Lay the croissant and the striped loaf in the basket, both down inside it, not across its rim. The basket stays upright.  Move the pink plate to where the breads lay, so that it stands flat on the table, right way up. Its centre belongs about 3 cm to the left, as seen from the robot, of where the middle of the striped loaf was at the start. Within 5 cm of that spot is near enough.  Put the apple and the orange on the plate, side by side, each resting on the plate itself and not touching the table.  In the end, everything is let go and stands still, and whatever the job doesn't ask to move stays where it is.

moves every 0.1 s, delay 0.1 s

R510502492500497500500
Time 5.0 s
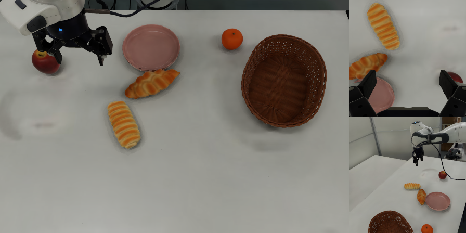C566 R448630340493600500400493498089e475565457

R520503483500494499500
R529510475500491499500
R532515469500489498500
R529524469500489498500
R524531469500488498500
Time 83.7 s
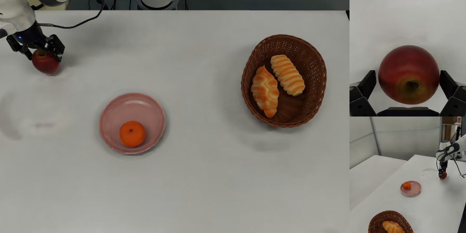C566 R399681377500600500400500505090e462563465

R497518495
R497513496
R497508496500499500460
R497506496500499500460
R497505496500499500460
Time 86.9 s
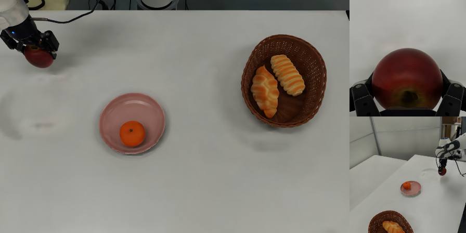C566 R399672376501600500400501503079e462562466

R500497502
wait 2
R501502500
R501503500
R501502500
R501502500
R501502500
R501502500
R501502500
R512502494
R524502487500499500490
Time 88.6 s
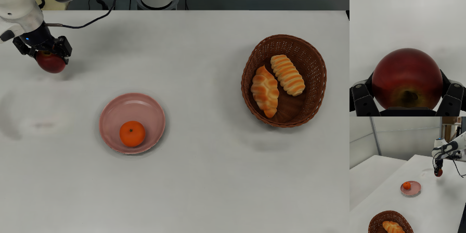C566 R413671368501600501400500502079e466561465

R543501478
R542501478499498500490
R542501477499498501490
R542501476
R541500474499498501490
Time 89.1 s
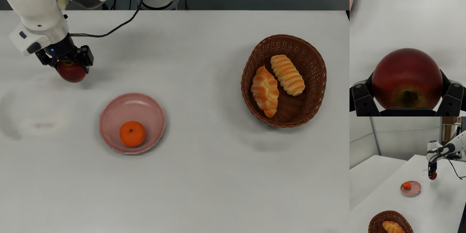C566 R430671361500600501400500499079e469562464

R541500472499498500490
R540501471499497500490
R539502470
R539504469
R539506469500498500490
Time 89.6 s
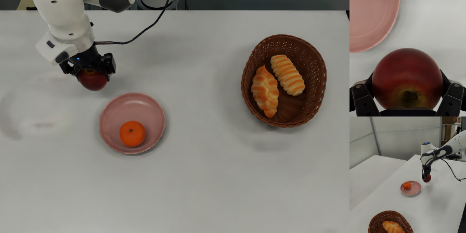C566 R448670352500600500400500496079e473562461

R540506468
R540508468501497500490
R540508468
R538511469
R534513471501498500490
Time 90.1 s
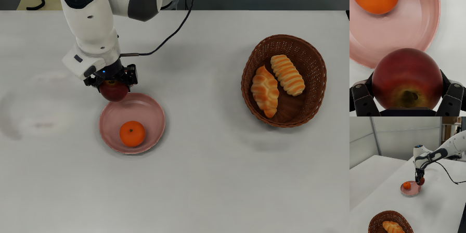C566 R462671344500600500400500493079e476565457

R527514475
R518517480
R511519484
R507520487
R505517488
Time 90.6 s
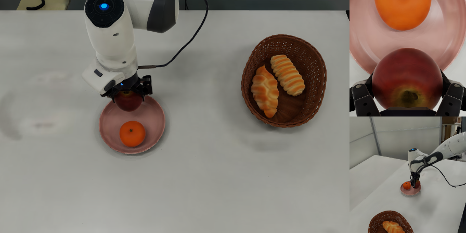C566 R469676340499600501400499492079e478568452

R504515488
R503514488
R503514488
R503515488
R503516489
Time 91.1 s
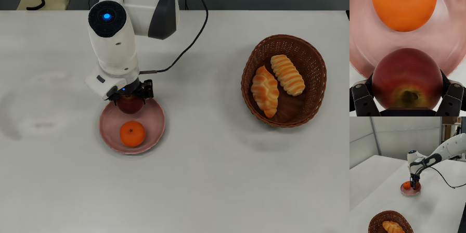C566 R470680340499600502400500492079e478569450

R503514489
R503511490
R503508490
R503506490
R503505490
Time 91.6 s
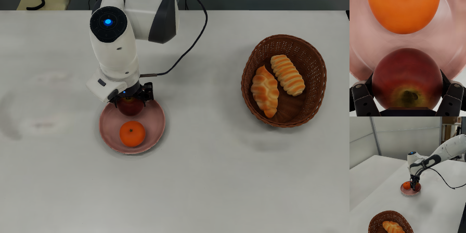C566 R470682340499600502400500492079e478570449

R503505490498499499514
R503505490498499499511
R502505492498499499511
R501504493498499499505
R501504493
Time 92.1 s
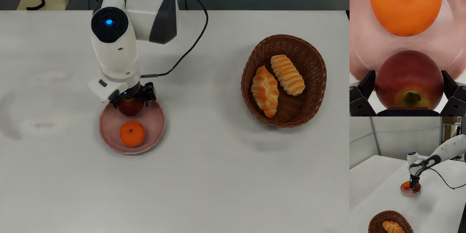C566 R470682339499600501400500491090e478570448

R501504494
R501505494
R501505495
R501505495
R501505495
R501505495
R501505495
R501504496
R500503497
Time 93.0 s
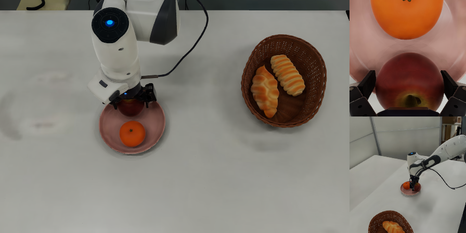C566 R471683338500600500400500491090e478571448

R499501498
R499499498
R499499498
R500499498
hold
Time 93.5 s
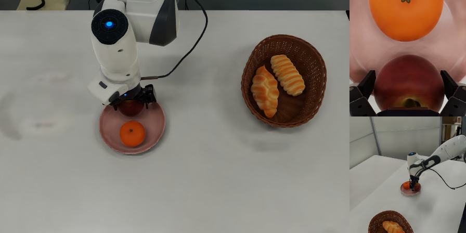C566 R470683338500600500400500491090e477571448

hold
R500488499
R500476499
R500464501
R500455505
R501450512
R501448517
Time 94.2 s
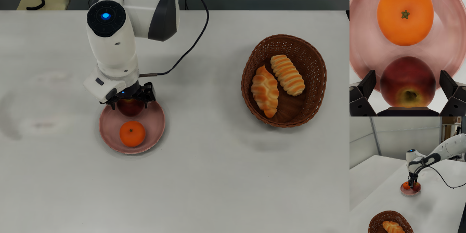C566 R470672335500600498400500492090e478569451

R502451524
R503454530
R503460536
R504465541
R503478536
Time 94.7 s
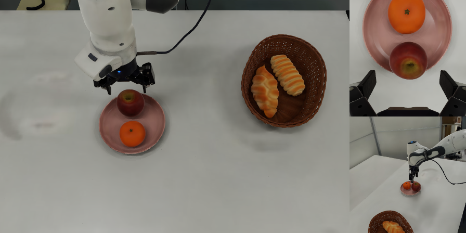C566 R471658340500600498400500492090e478564457

R503487530
R502495523
R502499518
R501500516
R501499515
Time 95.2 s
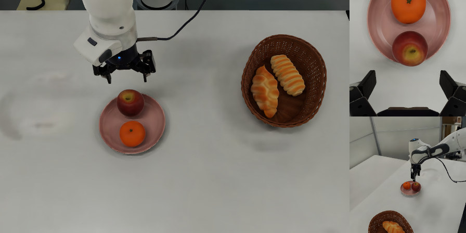C566 R471655344500600499400500492090e478562462

R501498514
R501497514
R501497513
R501497513
R501497513
R501497513
R501497513
R501497513
R501497510
R501498507
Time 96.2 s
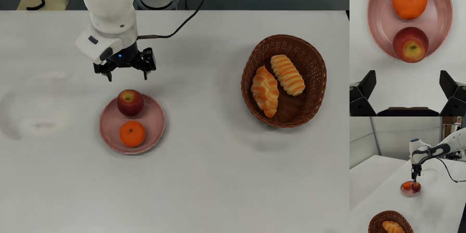C566 R471655346500600500400500491090e478561463

R500499504
R500500502
hold
hold
hold
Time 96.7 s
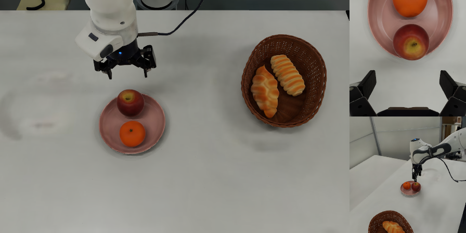C566 R471655347500600500400500491090e478561464

hold
hold
hold
hold
hold
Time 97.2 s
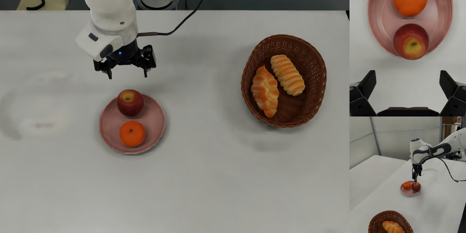C566 R471655347500600500400500491090e478561464

hold
hold
hold
hold
hold
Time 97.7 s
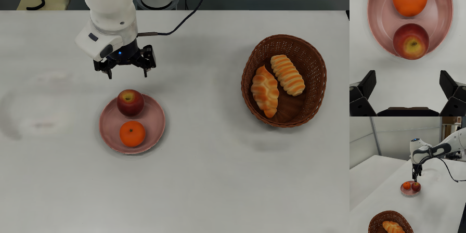C566 R471655347500600500400500491090e478561464

done
